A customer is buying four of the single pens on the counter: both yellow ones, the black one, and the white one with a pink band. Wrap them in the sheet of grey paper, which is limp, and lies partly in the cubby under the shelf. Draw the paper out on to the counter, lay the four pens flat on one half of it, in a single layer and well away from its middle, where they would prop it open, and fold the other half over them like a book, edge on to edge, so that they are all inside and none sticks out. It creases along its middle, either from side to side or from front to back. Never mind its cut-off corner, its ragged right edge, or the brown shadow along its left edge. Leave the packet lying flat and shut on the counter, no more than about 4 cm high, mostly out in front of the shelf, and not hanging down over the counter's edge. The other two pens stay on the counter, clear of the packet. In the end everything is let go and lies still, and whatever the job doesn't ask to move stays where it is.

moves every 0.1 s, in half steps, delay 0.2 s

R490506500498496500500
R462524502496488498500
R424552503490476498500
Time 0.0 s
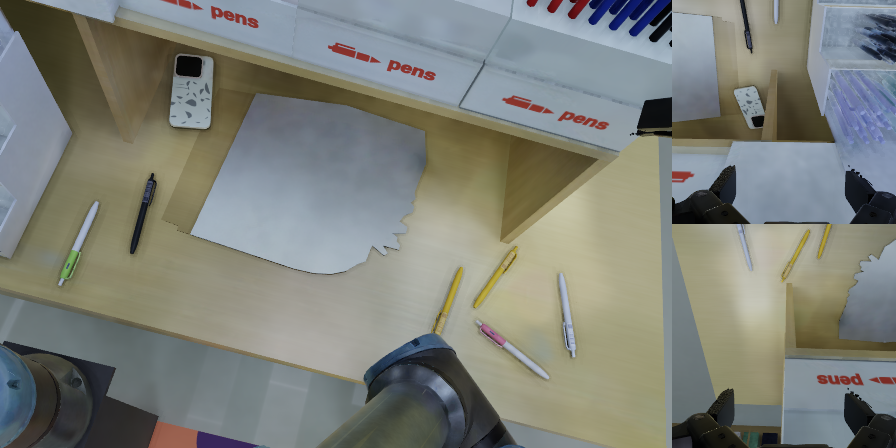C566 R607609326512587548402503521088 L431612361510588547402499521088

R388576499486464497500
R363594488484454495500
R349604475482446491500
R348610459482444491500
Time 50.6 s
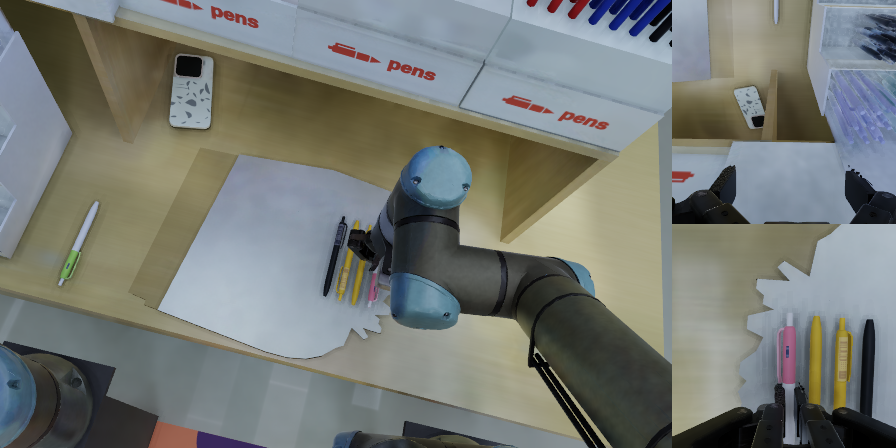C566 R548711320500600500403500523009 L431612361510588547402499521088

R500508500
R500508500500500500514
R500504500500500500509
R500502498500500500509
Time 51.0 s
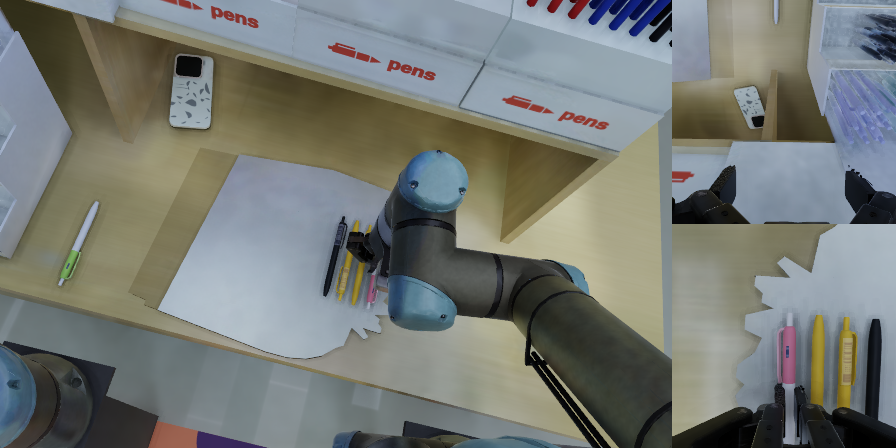C566 R548713320500600500403500523009 L431612361510588547402499521088

R500500498
R500484498
R500466500
R500452502500500500511
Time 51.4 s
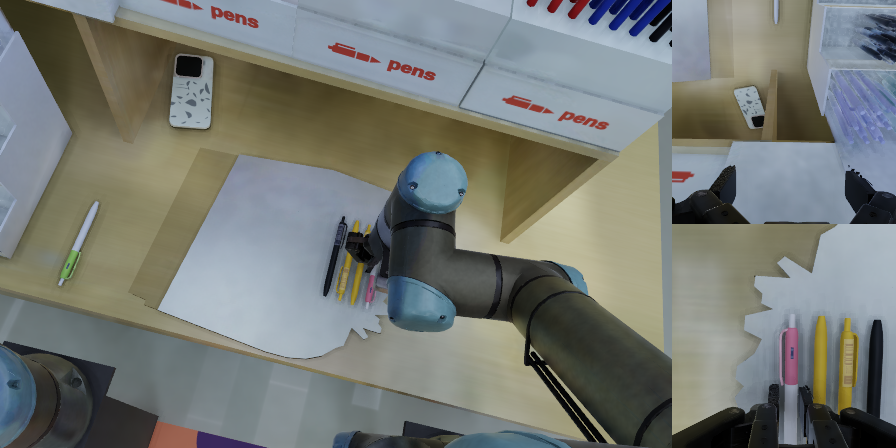C566 R548713320500600500403500523018 L431612361510588547402499521088

R500452502500500500511
R500470502500500500510
R500486502
hold
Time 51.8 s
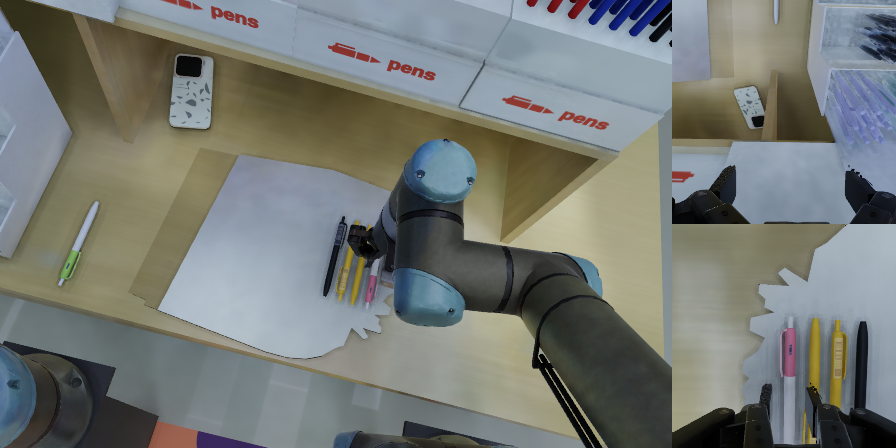C566 R548706320500600499403500523030 L431612361510588547402499521088

hold
R494498506
R473496517500502500500
R441496533500506500500
R406498544500508500500
R374500550500508500500
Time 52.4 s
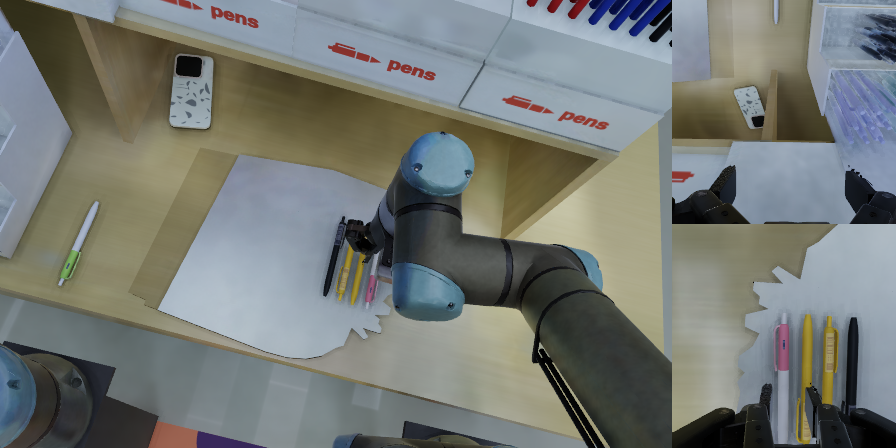C566 R545704322500600500403500523030 L431612361510588547402499521088

R346506545500508500500
R323512534500510500500
R309520519500510500500
R304524503500510500500
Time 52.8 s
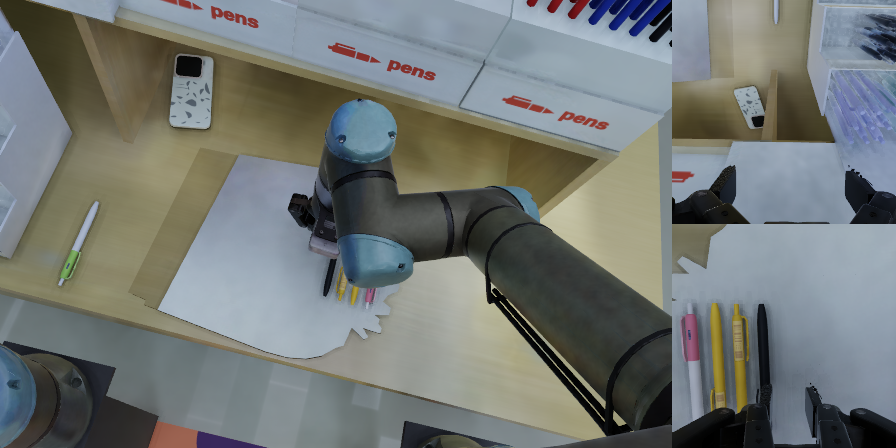C566 R518705331500600500404500529030 L431612361510588547402499521088

R313528484500510500500
R337528473500508500500
R373526470500506500500
R419518478
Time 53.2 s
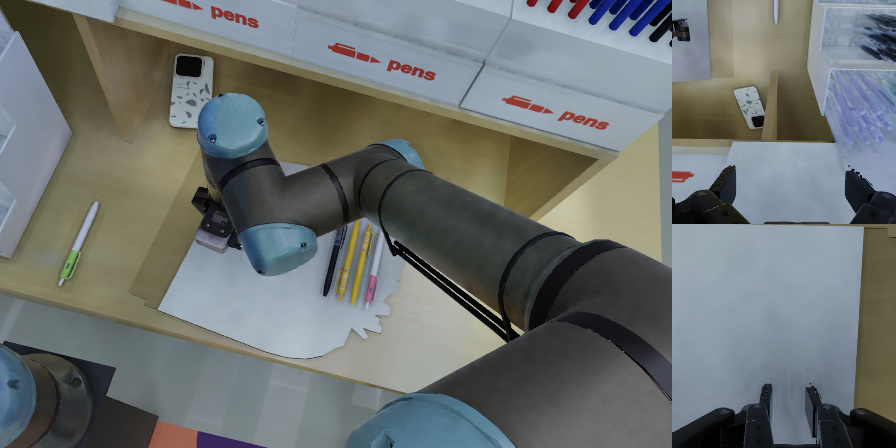C566 R488709330500600500406500534030 L431612361510588547402499521088

R464508490
R490502498
hold
hold
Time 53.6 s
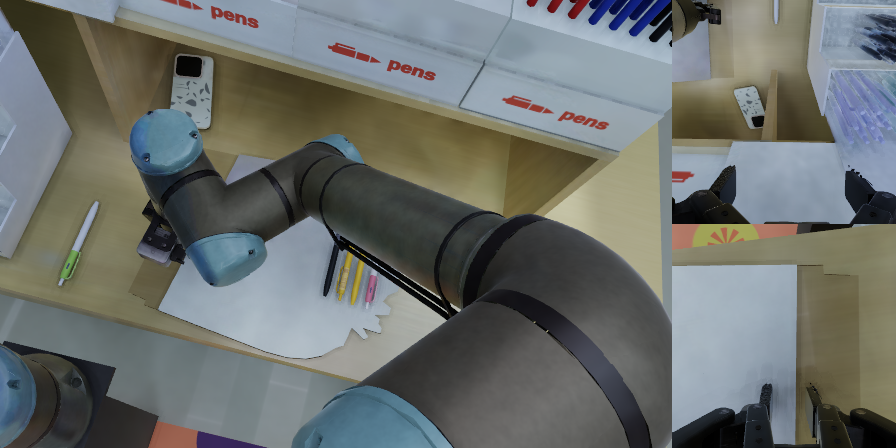C566 R474712327500600500407500536030 L431612361510588547402499521088

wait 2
R500506500
R502512500
R502512500
R504512498
R502506498500498500471
R502504498500498500471
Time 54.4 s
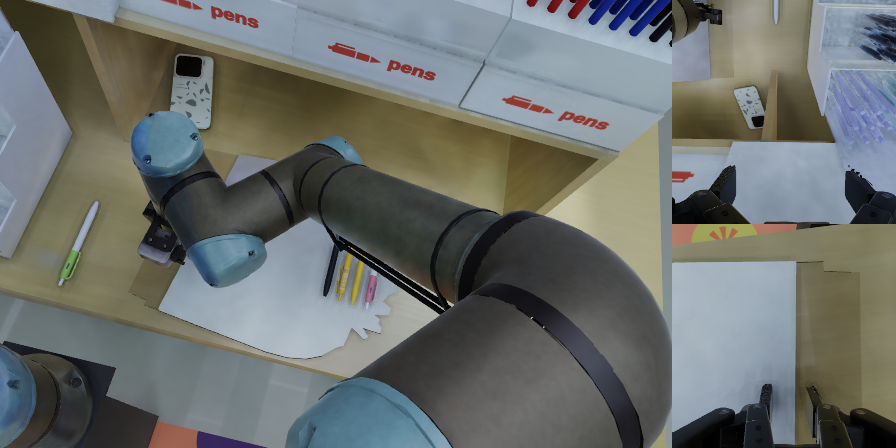C566 R474713327500600500407500536030 L431612361510588547402499521088

R502502498500500500473
R502502498500500500490
R502500498500500500492
R502500498500500500492
